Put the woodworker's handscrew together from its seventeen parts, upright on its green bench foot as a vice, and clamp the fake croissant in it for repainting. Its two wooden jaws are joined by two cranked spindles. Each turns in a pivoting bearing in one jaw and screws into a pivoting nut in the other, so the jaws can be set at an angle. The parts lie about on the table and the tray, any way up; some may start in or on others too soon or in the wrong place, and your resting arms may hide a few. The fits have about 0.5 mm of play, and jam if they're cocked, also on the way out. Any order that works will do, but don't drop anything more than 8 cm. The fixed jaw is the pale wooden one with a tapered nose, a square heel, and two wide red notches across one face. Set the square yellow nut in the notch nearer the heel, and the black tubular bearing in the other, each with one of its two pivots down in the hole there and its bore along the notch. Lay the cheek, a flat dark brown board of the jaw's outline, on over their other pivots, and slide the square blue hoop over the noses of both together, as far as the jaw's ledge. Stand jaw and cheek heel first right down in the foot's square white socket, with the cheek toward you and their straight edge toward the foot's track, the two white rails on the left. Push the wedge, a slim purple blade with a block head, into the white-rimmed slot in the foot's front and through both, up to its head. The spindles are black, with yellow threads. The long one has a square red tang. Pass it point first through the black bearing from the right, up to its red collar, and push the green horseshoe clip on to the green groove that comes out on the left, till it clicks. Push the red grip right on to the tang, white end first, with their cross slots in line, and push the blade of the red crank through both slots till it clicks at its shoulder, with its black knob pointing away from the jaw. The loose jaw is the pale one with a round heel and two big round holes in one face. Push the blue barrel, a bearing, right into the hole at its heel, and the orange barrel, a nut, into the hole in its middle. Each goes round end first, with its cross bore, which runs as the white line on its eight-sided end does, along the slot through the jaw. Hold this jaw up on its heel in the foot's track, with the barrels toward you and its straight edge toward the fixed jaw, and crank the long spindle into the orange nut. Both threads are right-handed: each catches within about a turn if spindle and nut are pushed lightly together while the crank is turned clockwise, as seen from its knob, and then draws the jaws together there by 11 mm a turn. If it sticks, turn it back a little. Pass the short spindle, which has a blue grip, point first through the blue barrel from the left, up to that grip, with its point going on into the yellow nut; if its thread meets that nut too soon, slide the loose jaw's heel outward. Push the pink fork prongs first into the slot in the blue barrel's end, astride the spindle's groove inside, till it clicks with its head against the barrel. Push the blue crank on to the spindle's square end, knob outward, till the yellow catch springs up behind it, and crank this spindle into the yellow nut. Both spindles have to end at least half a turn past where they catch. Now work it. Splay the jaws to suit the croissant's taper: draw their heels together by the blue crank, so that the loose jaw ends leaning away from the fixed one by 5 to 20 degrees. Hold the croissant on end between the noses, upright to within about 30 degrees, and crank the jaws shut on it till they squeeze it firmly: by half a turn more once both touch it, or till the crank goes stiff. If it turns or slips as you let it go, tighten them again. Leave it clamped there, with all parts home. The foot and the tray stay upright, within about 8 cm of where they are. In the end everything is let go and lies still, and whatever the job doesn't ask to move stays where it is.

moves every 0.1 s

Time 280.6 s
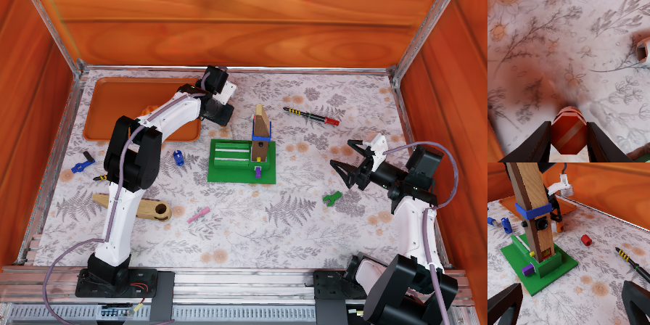C561 R562687360428525565567501574077 L487726416524586546587502452025

L499501499500500500477
L499501499500500500477
hold
hold
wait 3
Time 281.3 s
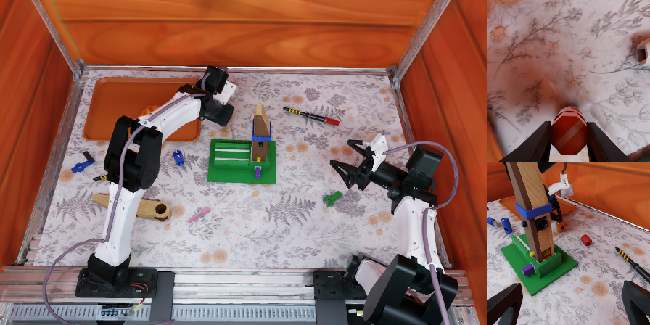C561 R562687360428525565567501574077 L487726416524585547588502452025

L499501498
L499501498
L499501498
L498501498
L498501498
L499501498
L499497498
L498492498
L498481497
L498470497
L493460491499497501490
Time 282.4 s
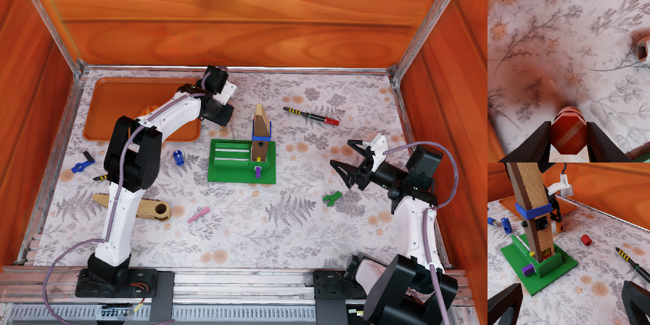C561 R562687360428525565567501574077 L487726416523586546587502452025

L489449486500494500490
L482445480502490499490
L477442474504487498490
L475450471504486498490
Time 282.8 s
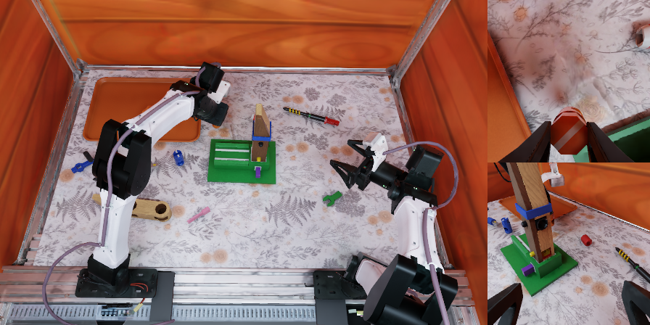C561 R562687360428525565567501574077 L481717408518587545591502459025

L475458470503485499490
L474465470503484499490
L473467469502483499490
L471464468503482499490
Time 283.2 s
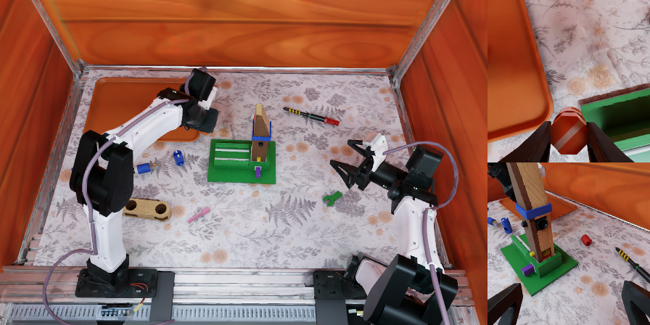C561 R562687360428525565567501574077 L472711398511588547596503473025

L471462470504482498490
L470463468504482499490
L470466467503481499490
L469468466503481500490
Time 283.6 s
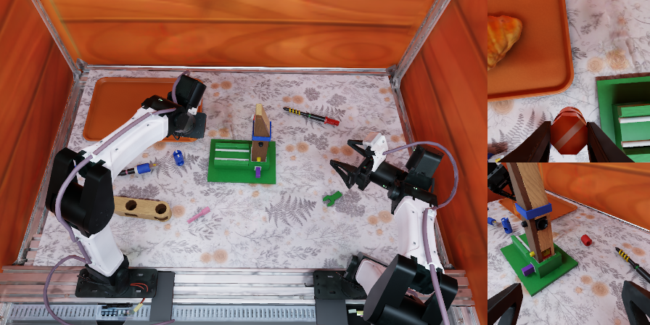C561 R562687360428525565567501574077 L464704388504587550599502489025

L468471465502481500490
L466475464502481500490
L465479463502481500490
L466483463502481501490
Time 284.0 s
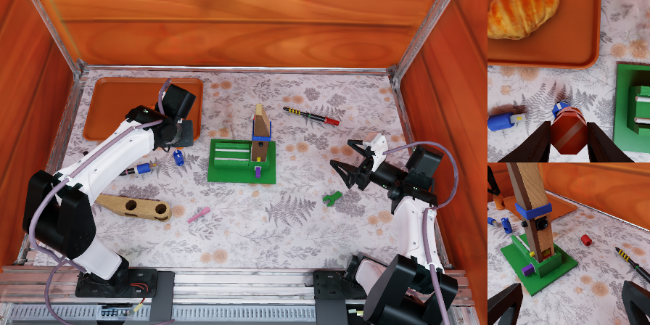C561 R562687360428525565567501574077 L456700379497586550600502504025

L466487462502481501490
L466490463502481501490
L464493462501481501490
L463494462502480501490
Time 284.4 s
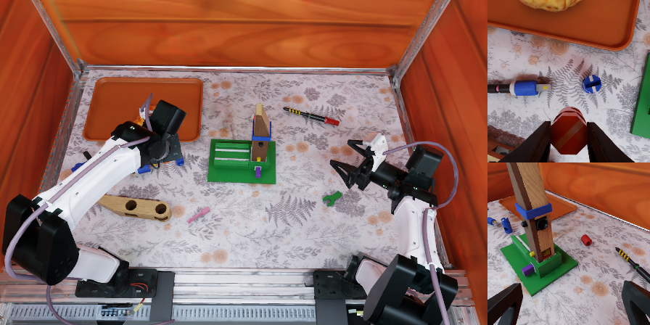C561 R562687360428525565567501574077 L446700366487587548597502523025

L463495462502480501490
L462495461502480502490
L472493473501485502490
L472494473501485502490
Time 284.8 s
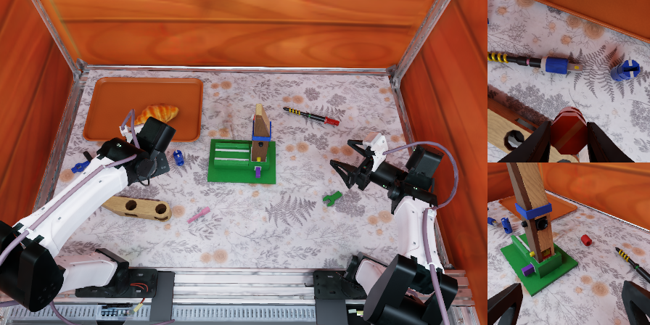C561 R562687360428525565567501574077 L438701356480586546593501538025

L469496470501484502490
L463498463501482503490
L470494471501485503490
L472496474501486503490
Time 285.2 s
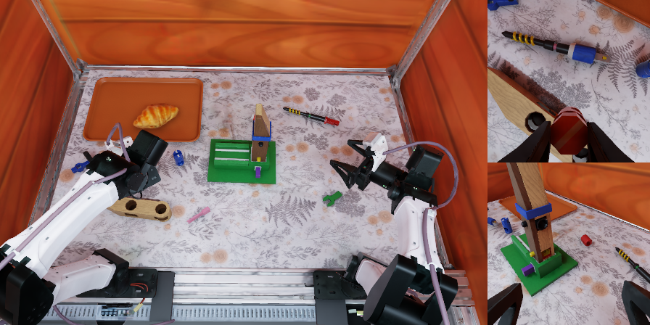C561 R562687360428525565567501574077 L432703348476586544588500548025

L473500476500487503490
L472502474500487504490
L475499478500489504490
L479500484501491504490
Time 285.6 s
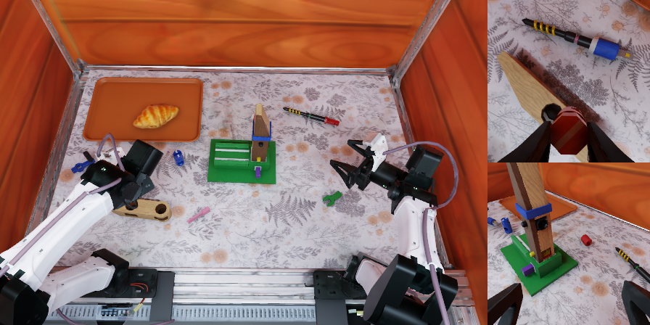C561 R562687360428525565567501574077 L428705342471586542582500557025

L482502488501493503490
L484503490501494503490
L487501493501495503490
L488500495502495503490
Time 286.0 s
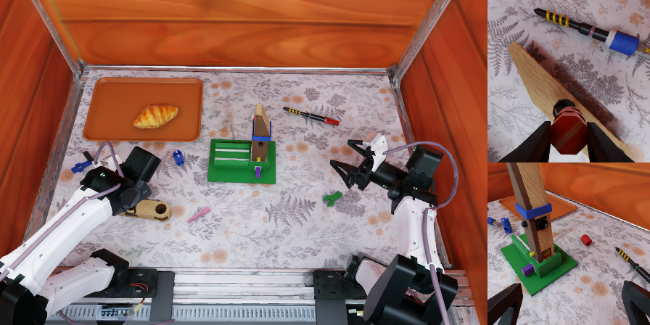C561 R562687360428525565567501574077 L425709339469587538581502559025

L490499498502496503490
L491500500503496502490
L493497502504497502490
L493495503504497502490
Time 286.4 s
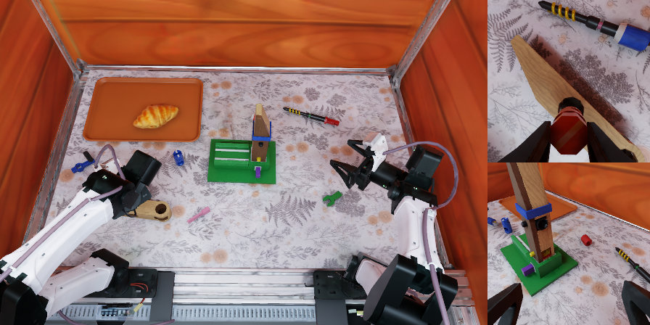C561 R562687360428525565567501574077 L424712337468587537580504560025

L493492504504497502490
L494491504505497501490
L493491503504497502490
L493491503504497502490
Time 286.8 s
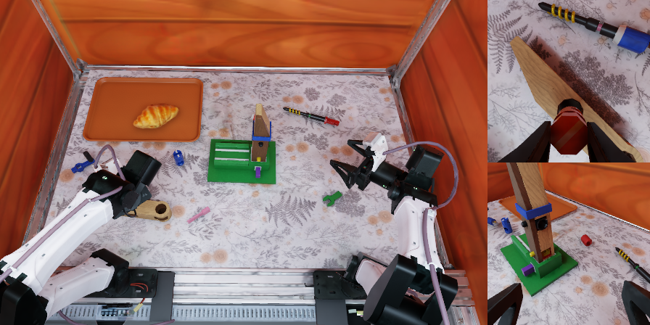C561 R562687360428525565567501574077 L424712338468587538580503560025

L494492502503498502490
L496493502502498501490
L498495501
L499496501
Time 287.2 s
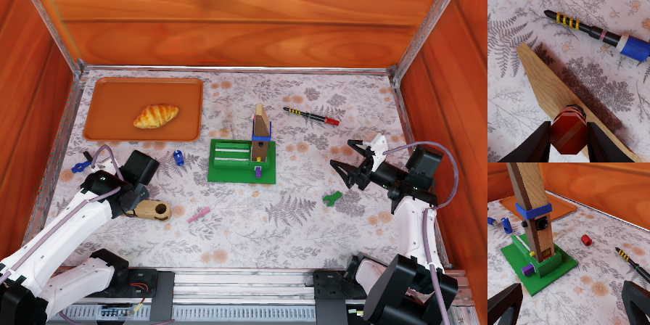C561 R562687360428525565567501574077 L423710338466585539578503562025

L500496500
L501496501
L501497501
hold
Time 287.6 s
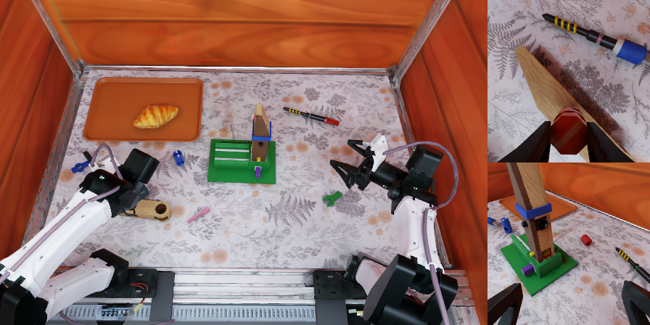C561 R562687360428525565567501574077 L423709339466585540578502563025

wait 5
L501504498
L501506498
L501507498
L502510498499500499490
L502513498
L502513497
